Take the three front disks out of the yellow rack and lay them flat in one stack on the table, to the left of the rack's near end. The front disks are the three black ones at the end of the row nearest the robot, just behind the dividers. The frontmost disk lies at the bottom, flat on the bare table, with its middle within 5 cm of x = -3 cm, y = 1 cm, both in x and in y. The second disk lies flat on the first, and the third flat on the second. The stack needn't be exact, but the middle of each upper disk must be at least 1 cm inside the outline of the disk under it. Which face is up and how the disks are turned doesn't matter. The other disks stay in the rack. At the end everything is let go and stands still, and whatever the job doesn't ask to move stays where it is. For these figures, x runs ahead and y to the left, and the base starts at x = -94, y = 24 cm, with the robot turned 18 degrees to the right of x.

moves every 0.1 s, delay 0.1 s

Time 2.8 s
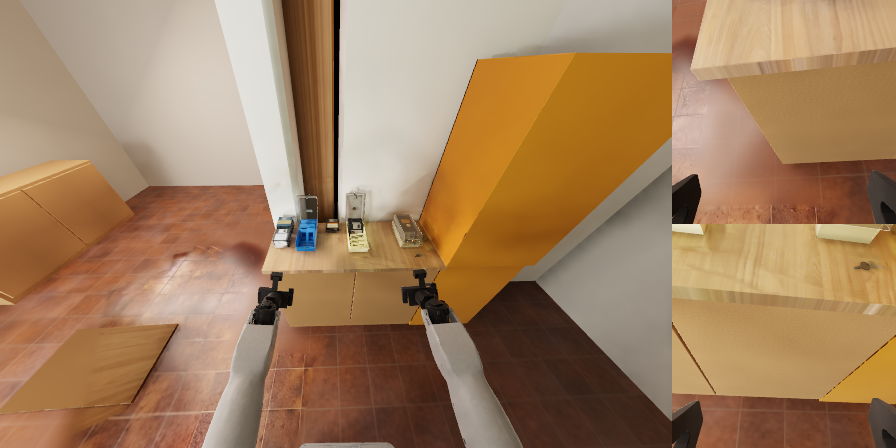C538 R584678366506558581599487502090e578653213 L439683365492561579599514499089e448652214 E500540

R501488499e500487500 L499486501e500487501
R500495500e500492500 L499492501e500492501
Re500494500 L499497501e500494501
Re500495499 L499497500e500495501
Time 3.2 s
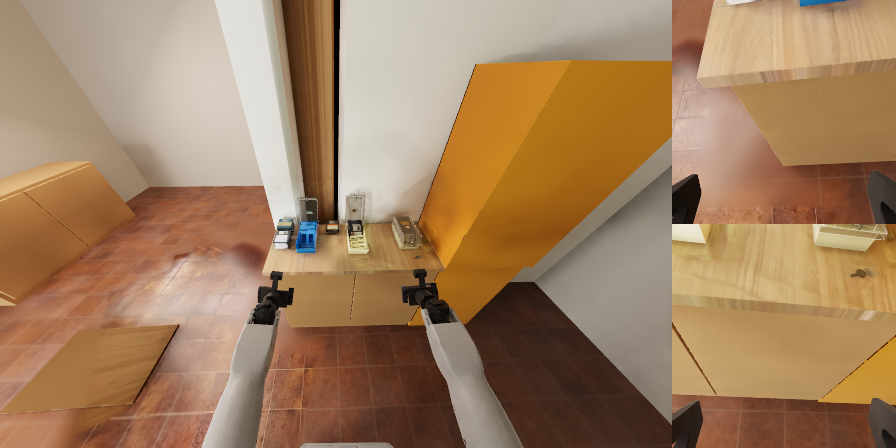C539 R582678367505559581599487503090e578653215 L437683366492560579599514500089e448652214 E500540

R501498499e500498499 L499497501e500498501
L499497501
L499498501
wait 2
B505500500
B510500500
B515501500
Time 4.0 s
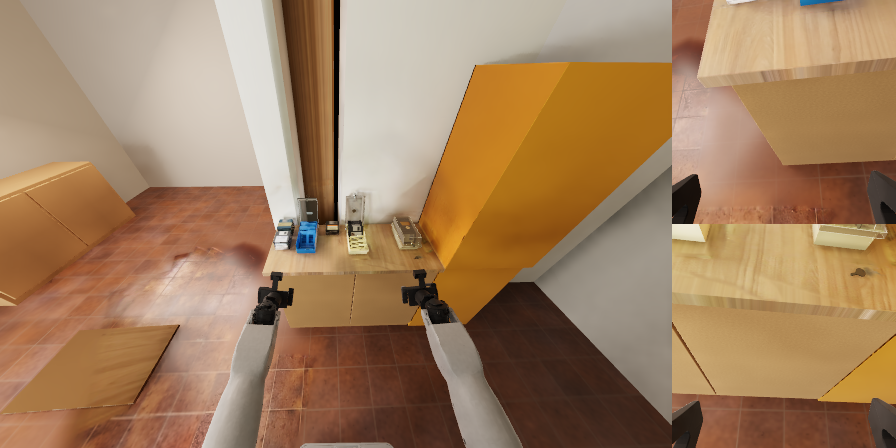C539 R582679368505559581599487503090e578653215 L437683366492561579599514500089e448653215 E500540

B518501500
B520501500
L500498500 B520501500
B520502500
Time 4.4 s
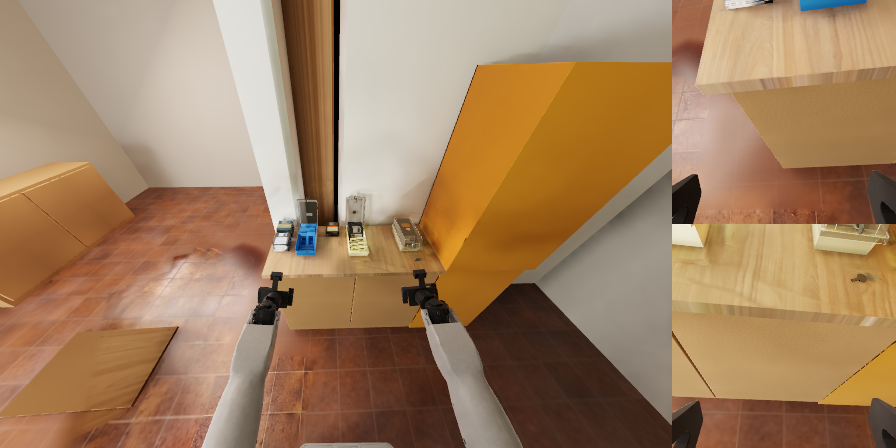C539 R586682366505559581599487504090e582656214 L440687364491561579599514501089e453656212 E500540

B520502500
B520502500
L500498500 B520502500
B520503500
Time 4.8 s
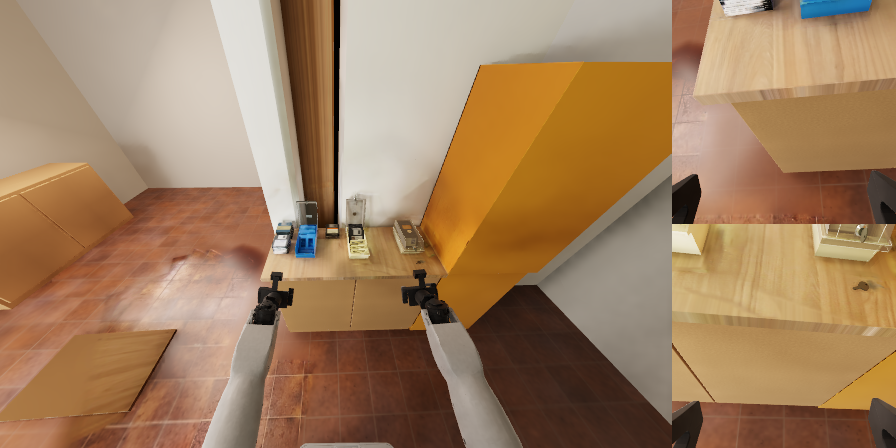C539 R585683366505559581599487504090e581657213 L440688363491561579599514501089e451657212 E500540

B520503500
B520503500
B520503500
B520502500
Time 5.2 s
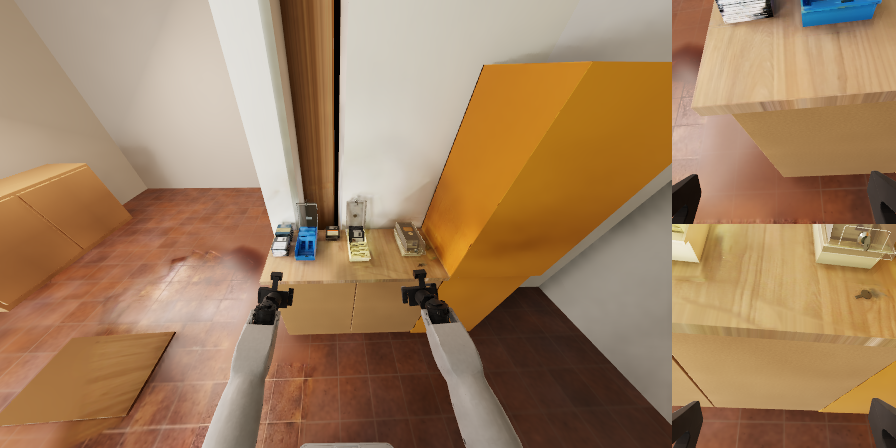C540 R585681365506559581599487503090e579654212 L439685364492561579599514500089e450654212 E500540

B520502500
B520502500
B520502500
B520503500
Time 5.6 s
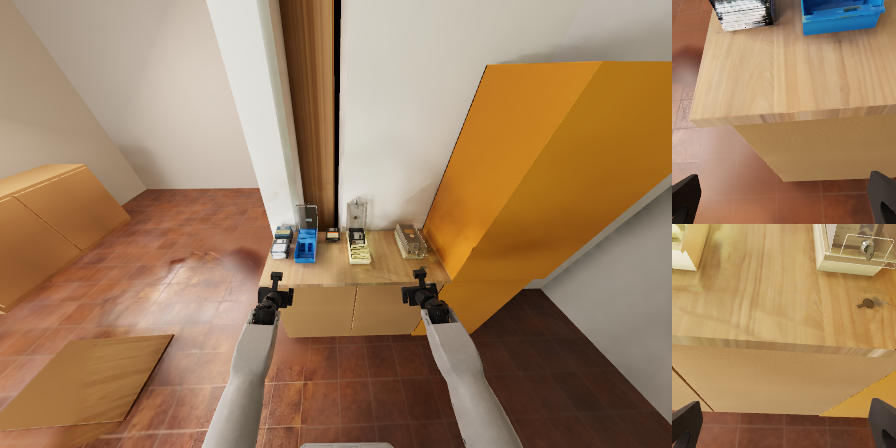C539 R586680367505559581599487503090e581653215 L440684366492561579599514500089e451653214 E500540

B520503500
B520503500
B520503500
B520502500
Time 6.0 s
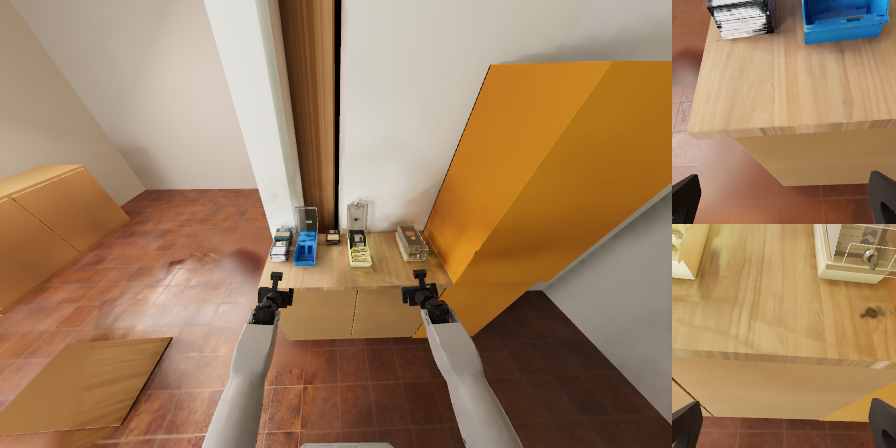C539 R585679367506559581599487503090e580653214 L439684366492561579599514500089e450653214 E500540

B519502500
B519502500
B519503500
B520503500
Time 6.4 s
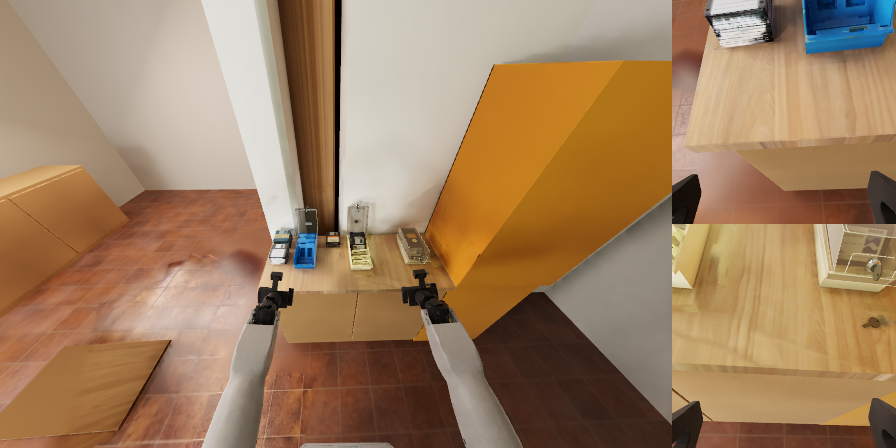C539 R583681366505559581599487503090e579655213 L438686364491561579599514500089e449655212 E500540

B520503500
B520502500
B520502500
B520502500
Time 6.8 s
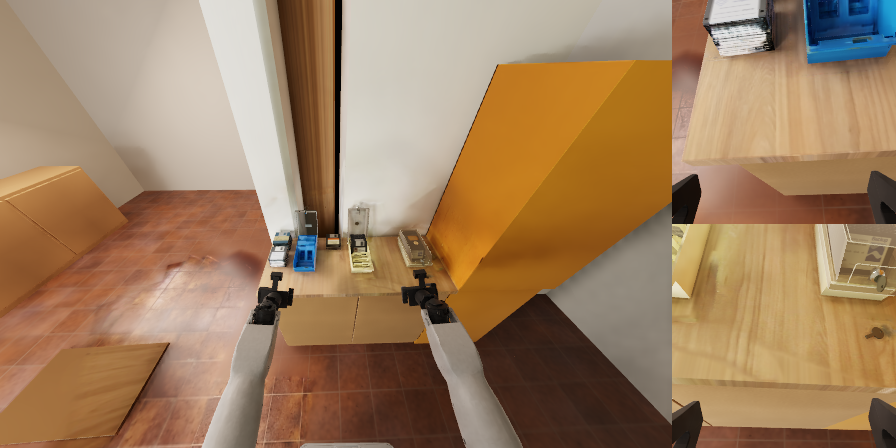C539 R584681369506559581599487503090e578655217 L438686368492561579599514500089e449655216 E500540

B520503500
B520503500
B520503500
B520503500
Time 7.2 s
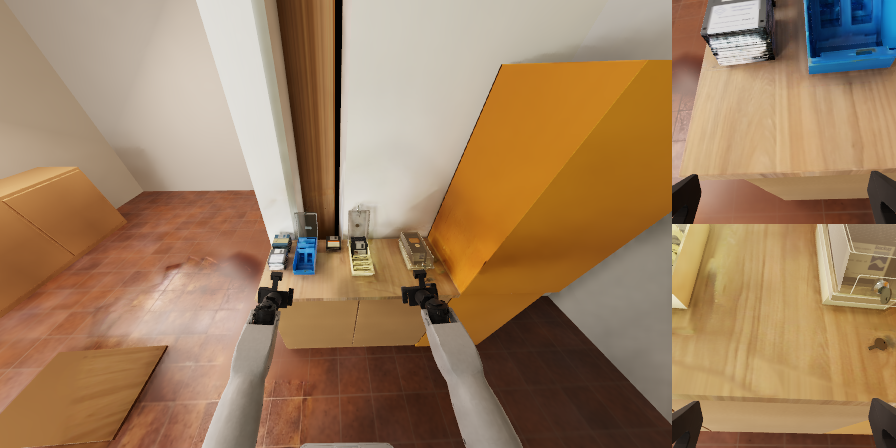C540 R582687367506559581599487503090e577660214 L437691366492561579599514500089e447660215 E500540

B520502500
B520502500
B520502500
B520502500
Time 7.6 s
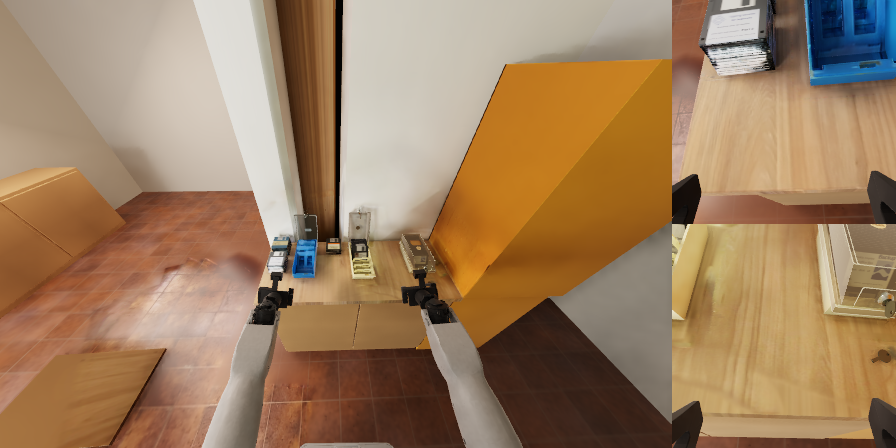C540 R581685365505559581599487504090e579659213 L436689362491561579599514501089e449659211 E500540

B520503500
B520503500
B520503500
B520503500
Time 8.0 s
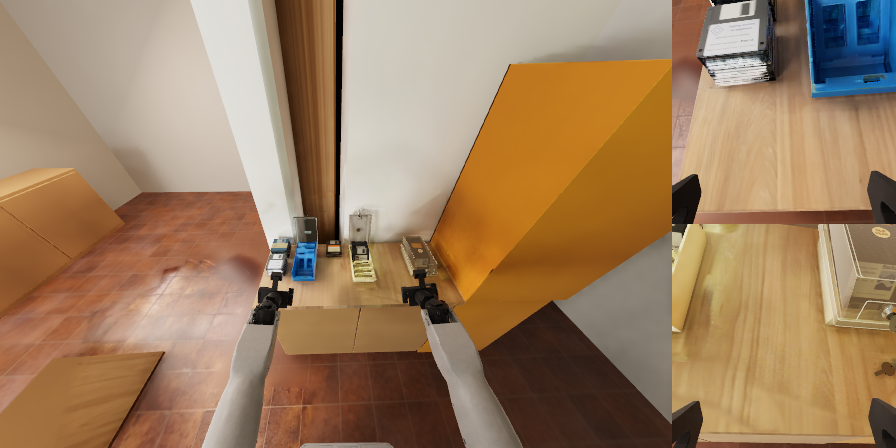C540 R588682366505559581599487503090e584655213 L443686364491561579599514500089e454655212 E500540

B520502500
B520502500
B520502500
B520503500
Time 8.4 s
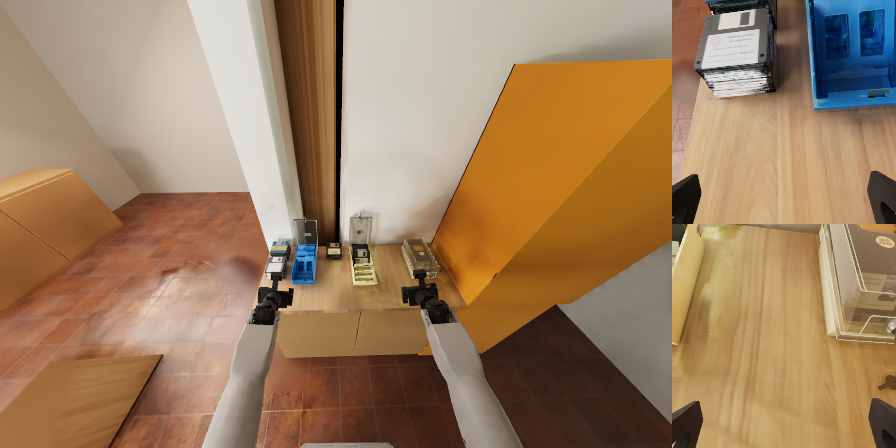C540 R583682366505559581599487504090e580655214 L438686363491561579599514501089e450655212 E500540

B520503500
B520503500
B520502500
B520502500
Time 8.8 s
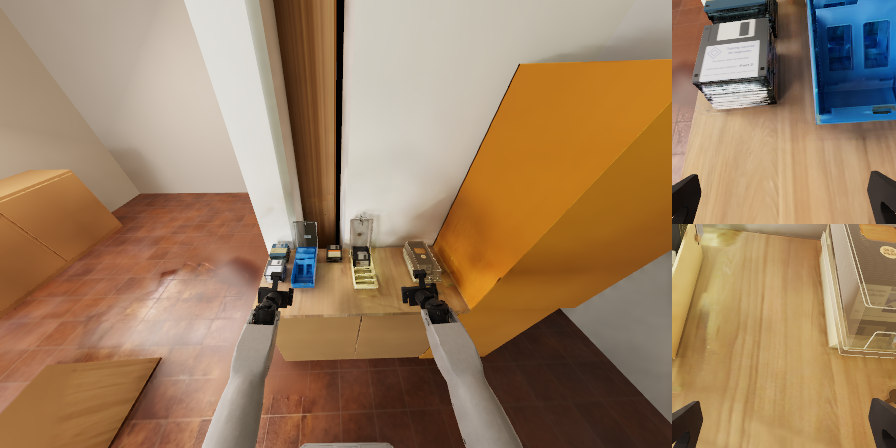C539 R586682366506559581599487503090e581656213 L440687364492561579599514500089e451656213 E500540

B520502500
B520503500
B520503500
B520503500
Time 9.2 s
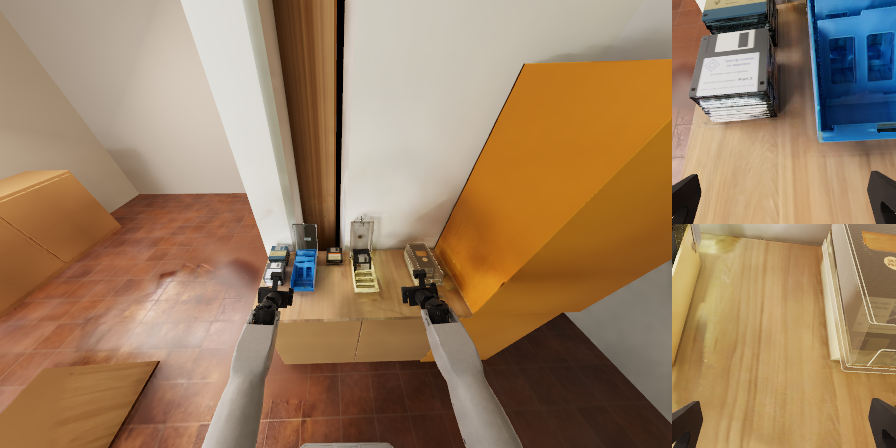C540 R583681364506559581599487503090e577655212 L437686363492561579599514500089e447655212 E500540

B519503500
B519502500
B519502500
B520502500
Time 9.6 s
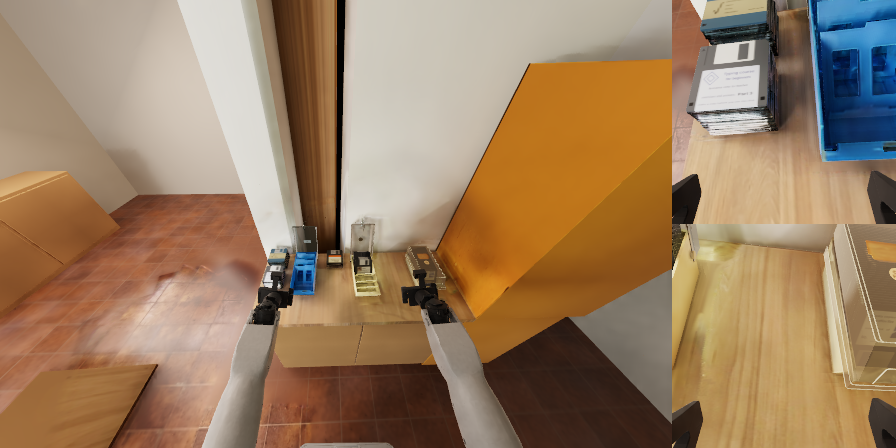C540 R583683366505559581599487503090e579656213 L437687364491561579599514500089e449656212 E500540

B520502500
B520503500
B520503500
B520503500
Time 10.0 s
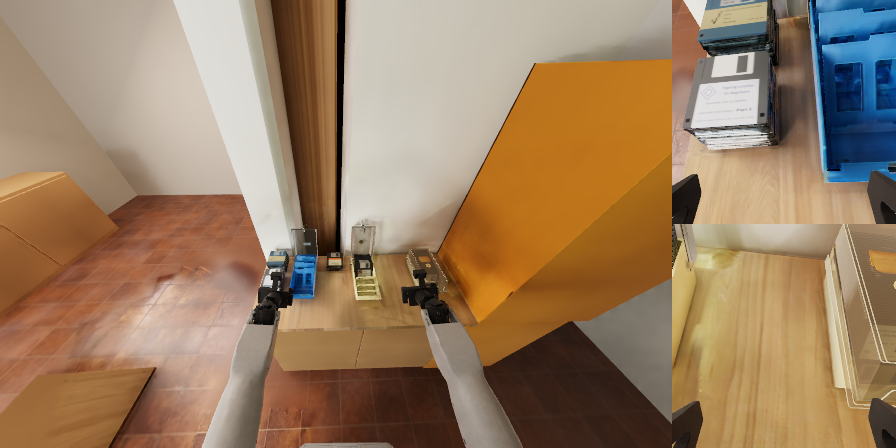C540 R584682366505559581599487504090e580655214 L438686364491561579599514501089e450655212 E500540

B520503500
B520502500
B520502500
B520502500
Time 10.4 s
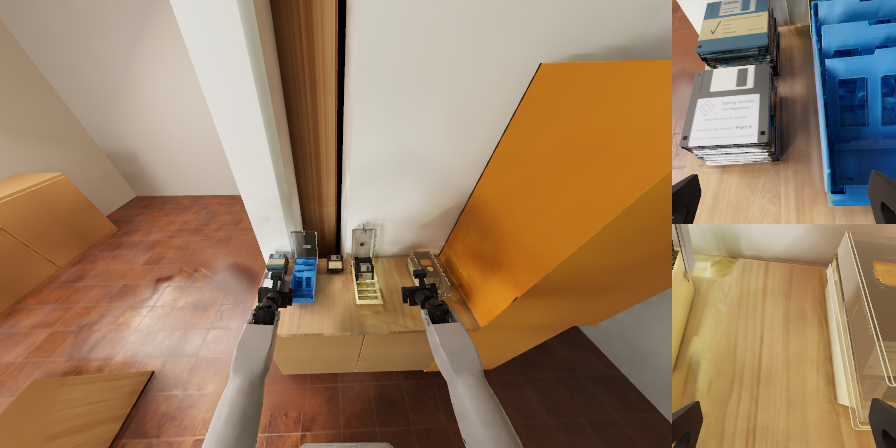C540 R584684365505559581599487503090e579657213 L439688364492561579599514500089e449657212 E500540

B520503500
B520503500
B520503500
B520502500
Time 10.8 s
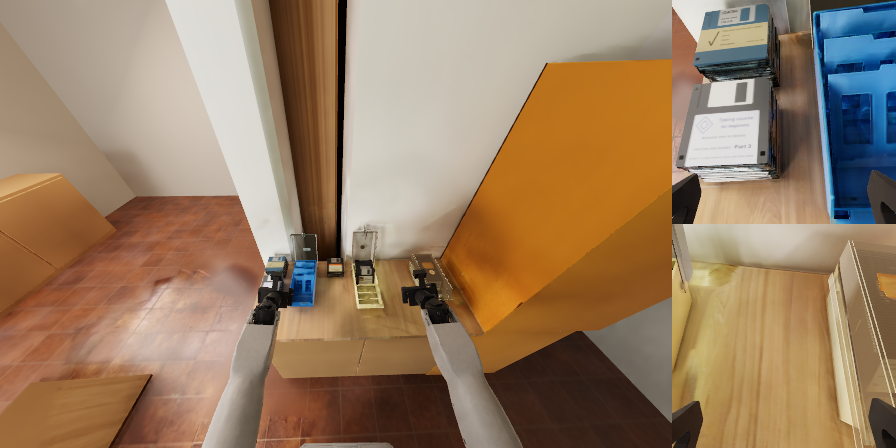C540 R585682365505559581599487503090e581656212 L440687362491561579599514501089e451656211 E500540

B520502500
B520502500
B520503500
B520503500
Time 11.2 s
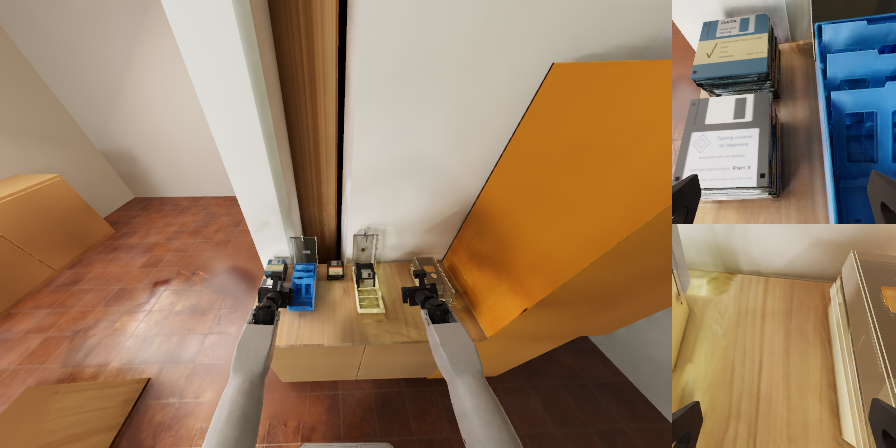C540 R582682366505559581599487503090e578655214 L436686364491561579599514501089e448655213 E500540

B520503500
B520503500
B520502500
B520502500
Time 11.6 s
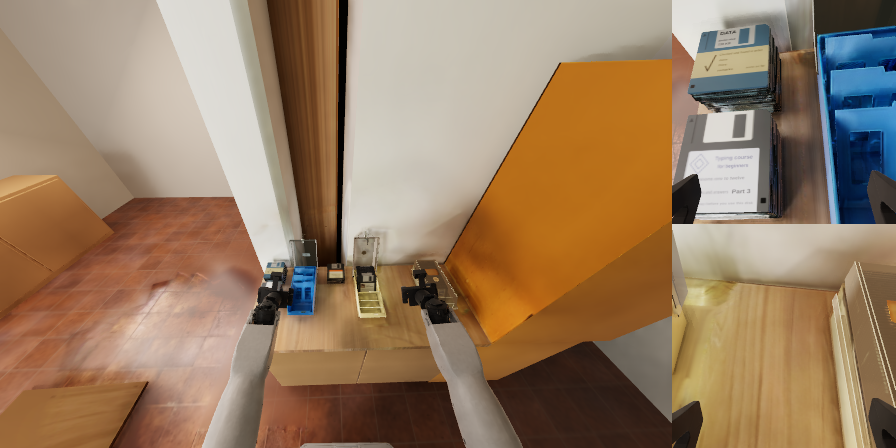C540 R583684367506559581599487503090e578657215 L438688366492561579599514500089e448657215 E500540

B520502500
B520502500
B520503500
B520503500
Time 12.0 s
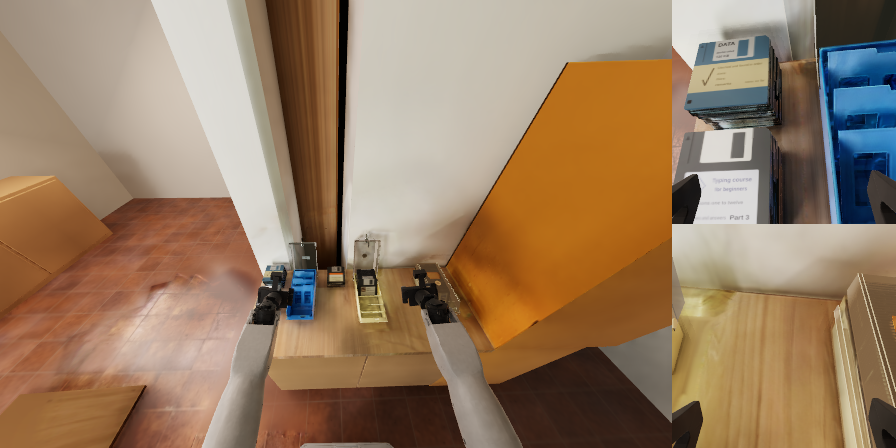C539 R582681364506559581599487502090e576655212 L436686364492561579599514499089e446655212 E500540

B515502500
B510502500
B505502500
hold
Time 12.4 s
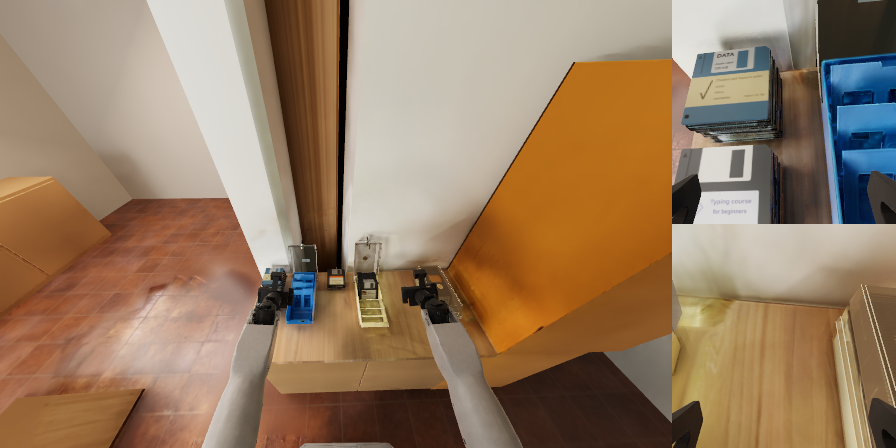C539 R585681366505559581599487504090e581654213 L439685363491561579599514501089e451654211 E500540

hold
R491497500497494496460
R481496501494488491460
R478493501493484489460
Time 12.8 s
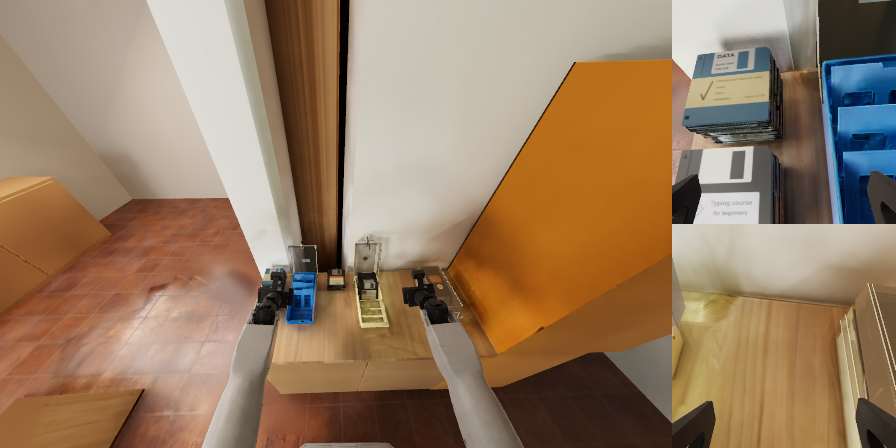C539 R582682365503561579598484509066e584654214 L439685363491561579599514501089e451654211 E500540

R485488504495485488466
R487488505495485488482
R486490504494485488494
R483490505494485489500
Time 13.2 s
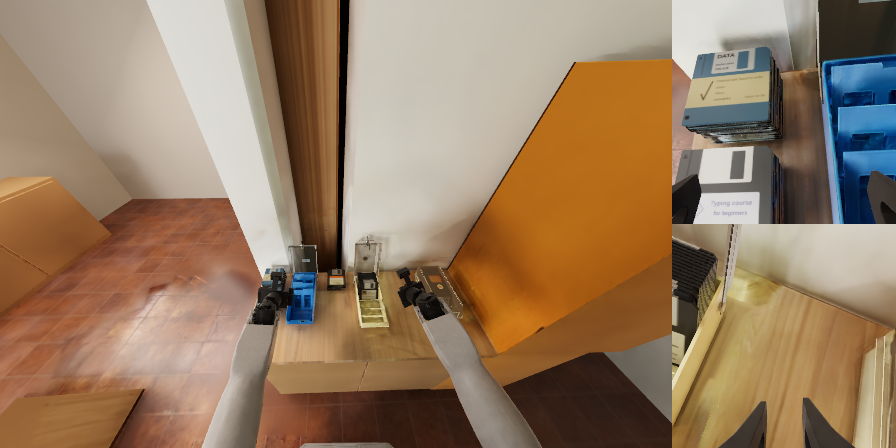C539 R572681364495569573590471533019e597651219 L439685363491561579599514501089e452654211 E500540

R483489506495485489500
R484490508495485489500
R486491509494485488500
R487491511494486488500
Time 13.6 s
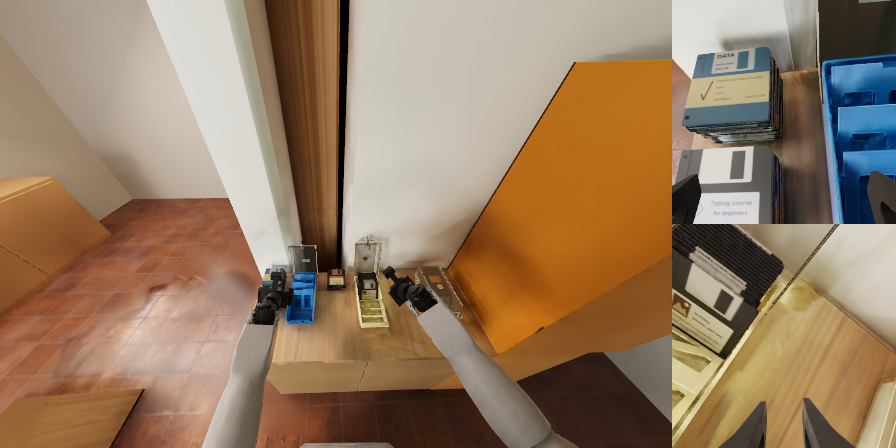C539 R561679364490576564575463555020e609646230 L439685363491561579599514501089e452654211 E500540

R487491513495486488500e513484536
R485492514495486489500
R481494514494485489500
R480495514494485489500
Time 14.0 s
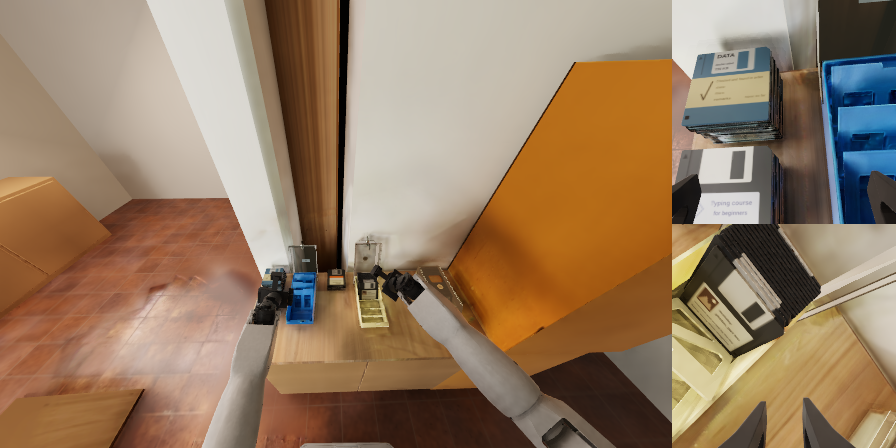C539 R553679367490583555555459573020e615640244 L439685363491561579599514501089e452654211 E500540

R485493519495485488500
R484493521495485489500
R482493523495484488500
R482493522495485489500e486482540
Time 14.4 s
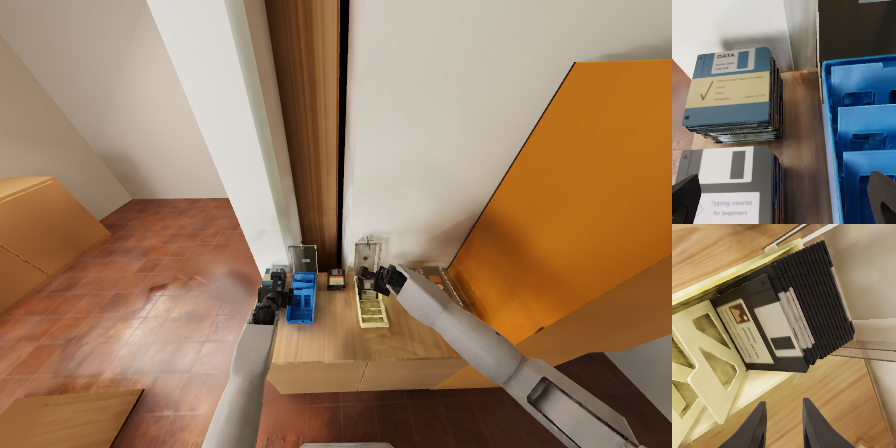C539 R545681370491589545533460585020e616633259 L439685363491561579599514501089e452654211 E500540

R483494519495487490500e482487533
R482494516497490493500
R486496508498494497500
R492496507499496498500
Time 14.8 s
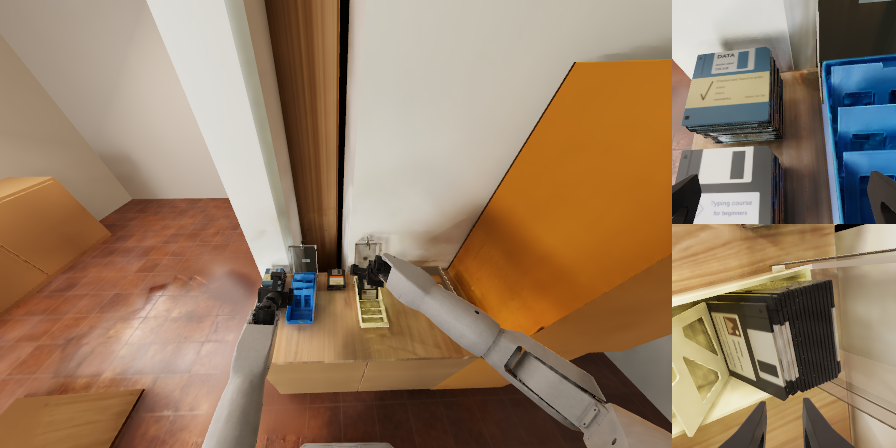C539 R539680375496592539513462591020e611628270 L439685363491561579599514501089e452654211 E500540

R494499505498496497500e489500506
R494499505498495496500e487500506
R488499504498495498500
R488498504498495498500
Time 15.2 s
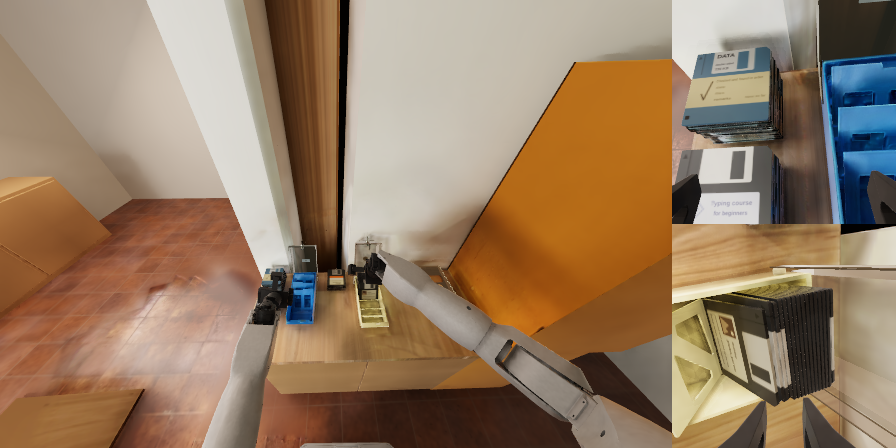C539 R538681377498593537506464593020e608627273 L439685363491561579599514501089e452654211 E500540

R492498505498496497500
R495496505499497498500
R496496504e492501501
R498497502e493503498
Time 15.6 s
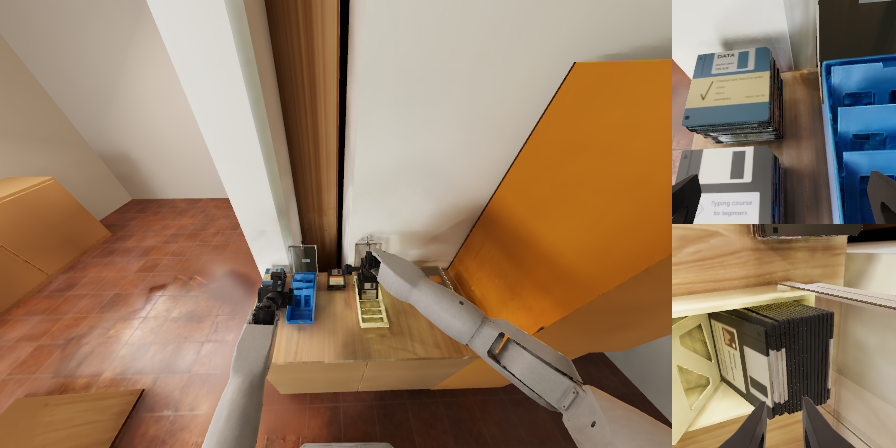C539 R535681378499594535500465594020e605626276 L439685363491561579599514501089e452654211 E500540

R497500499
R498502496
R498502497
hold
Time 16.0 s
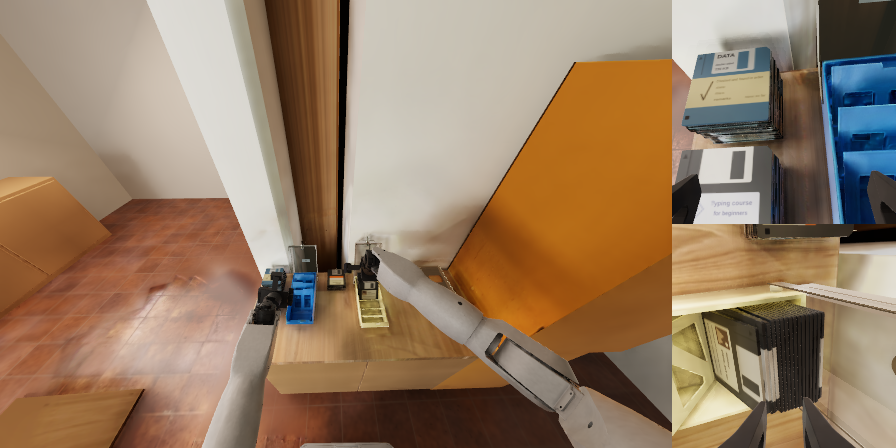C539 R535680379499594535500465594020e604627276 L439685363491561579599514501089e452654211 E500540

hold
R499498500
hold
hold
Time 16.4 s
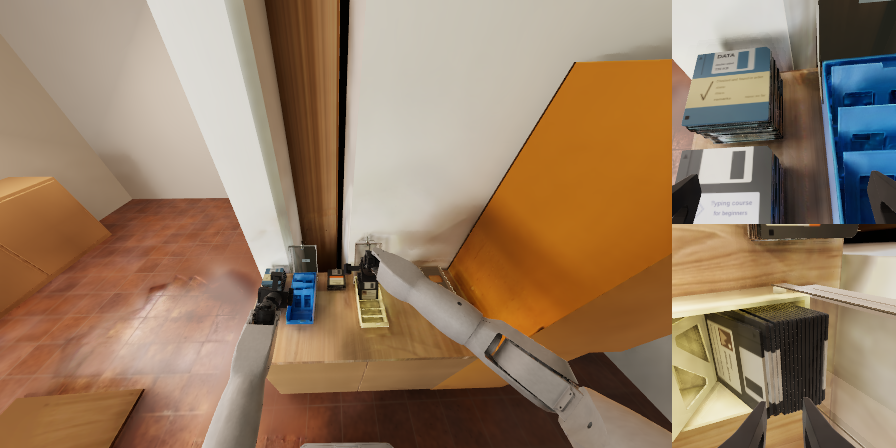C539 R534680378499594535500465594020e604627276 L439685363491561579599514501089e452654211 E500540

hold
R506508505500497500500
R511515510500495500500
R512515509500497499500
R511512508
R508509508
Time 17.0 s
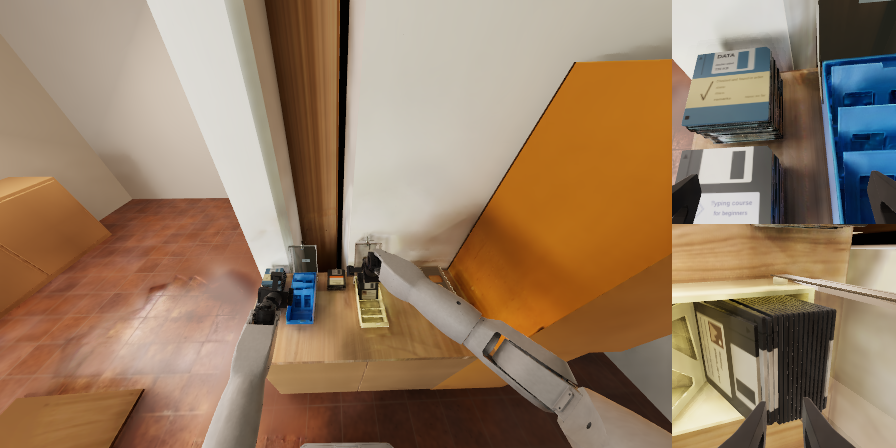C539 R538686381498594534495466594020e603627276 L439685363491561579599514501089e452654211 E500540

R506508508
R506506507
R505505506
R504503504
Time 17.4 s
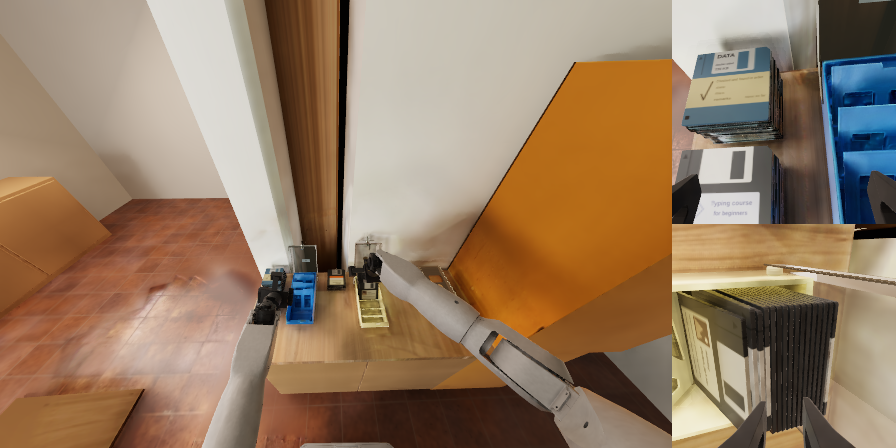C539 R540690383498594534494466594020e602627276 L439685363491561579599514501089e452654211 E500540

R502502501
R500502498
R500502498
R501503497
